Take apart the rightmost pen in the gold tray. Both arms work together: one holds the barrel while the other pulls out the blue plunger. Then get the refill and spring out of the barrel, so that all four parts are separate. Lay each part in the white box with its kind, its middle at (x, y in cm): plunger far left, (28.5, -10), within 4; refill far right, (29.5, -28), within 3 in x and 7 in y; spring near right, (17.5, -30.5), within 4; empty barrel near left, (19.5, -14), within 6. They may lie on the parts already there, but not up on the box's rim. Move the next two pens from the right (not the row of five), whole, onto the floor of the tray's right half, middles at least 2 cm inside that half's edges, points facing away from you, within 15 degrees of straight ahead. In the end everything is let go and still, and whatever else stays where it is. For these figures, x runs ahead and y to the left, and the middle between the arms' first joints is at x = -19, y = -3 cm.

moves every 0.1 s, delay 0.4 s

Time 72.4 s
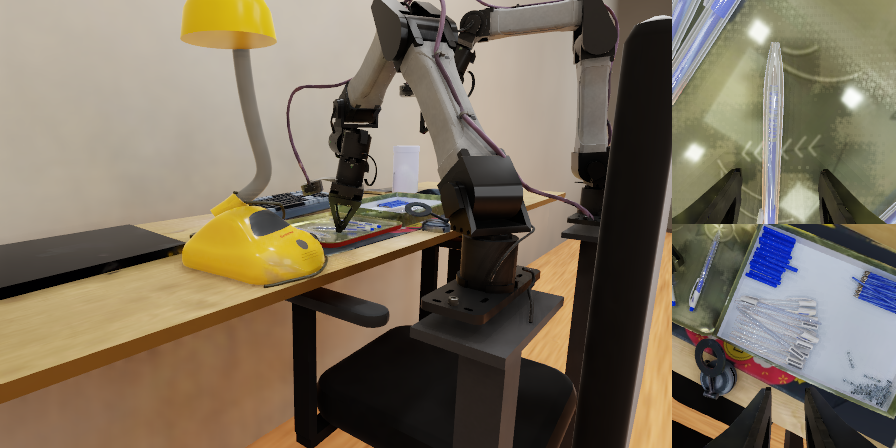C512 R552498512460591508528503596018 L502548472482598501508501600042

R504513508502502495500 L499503495
R504512507502502495500 L499503495
R503511505502502496500 L499503495
R503510504501501496500 L499503495
R503510503501501496500 L499503495
R502509503501501497500 L499503495
R502509503501501497500 L499503495
R502509502501501497500 L499503495
R502509502500501497500 L499503495
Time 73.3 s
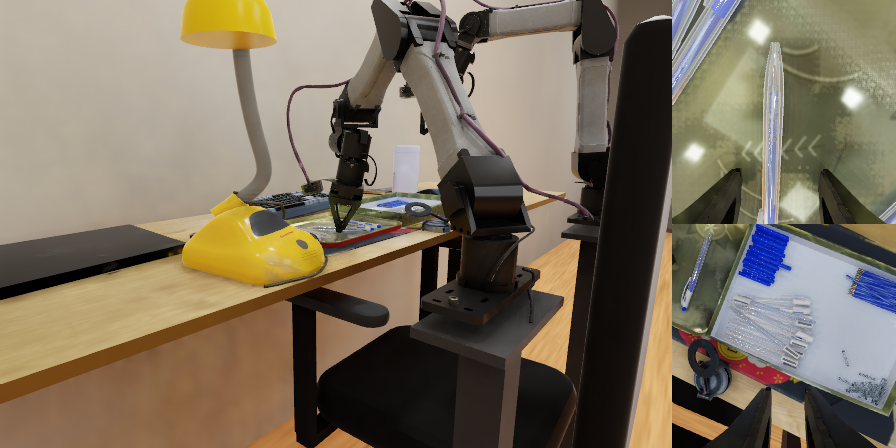C512 R553499513462592510529501596018 L502548472482598501508501600042

R502508502500501497500 L499503495
R501508502 L499503495
R501508502 L499503495
R501508502 L499503495
R501508502 L499503495
R501508502 L499503495
R502507502 L499503495
R502505502 L499503495
R502503501 L499503495
R502502501 L499503495
R502502501 L499503495
R502502501 L499503495499499502460
R502502501 L499503495499499502460
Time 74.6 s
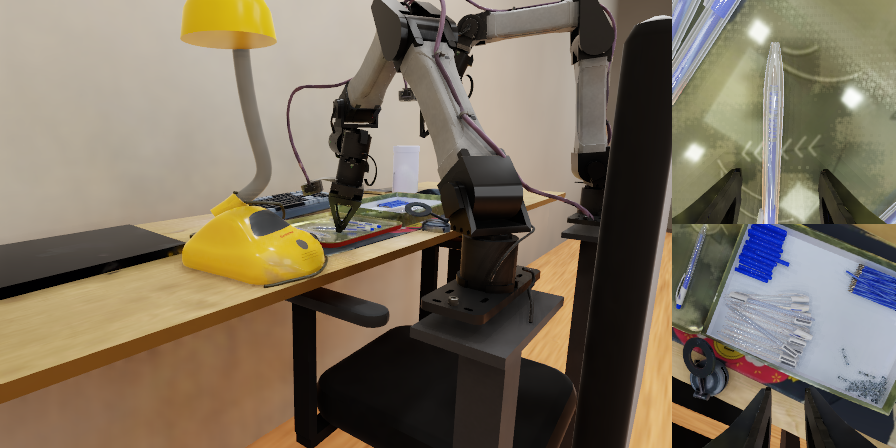C512 R553500514463592510529501596018 L502548472482598501508501600042

R502502501 L500502494499499501482
R502502501 L500502494499499501494
R502502501 L500502494499499501494
L500502493499499501494
L500491495
L500481496
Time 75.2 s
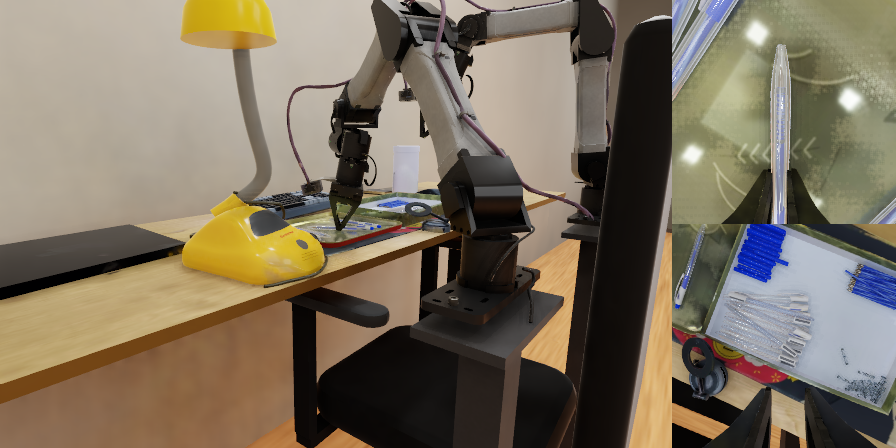C512 R553500514464593511529501596018 L502548473481598502508500600007

L501475503499506501494
L502470509500513501494
L506475516500528502494
L511483519499541501494
L513490521498547501494
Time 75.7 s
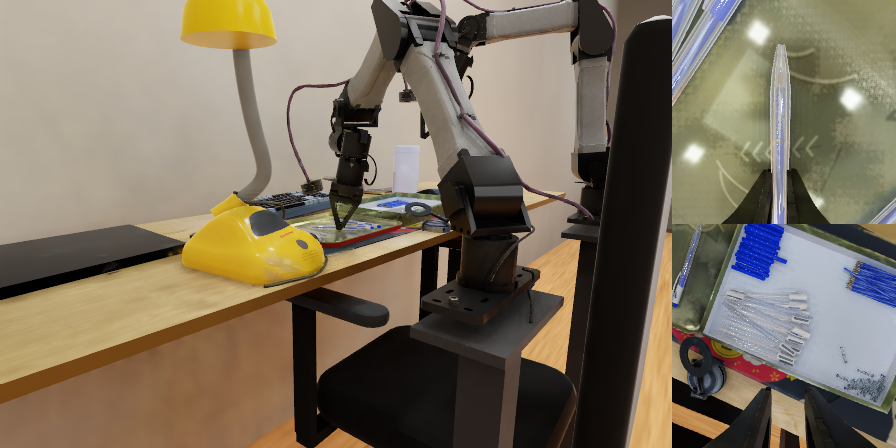C512 R553501514464593511530501595018 L502547473481598501508500600007

L512494523499549501494
L507504517500535501494
L505512510500522500494
L502512507501512500494
L502511504501507500494
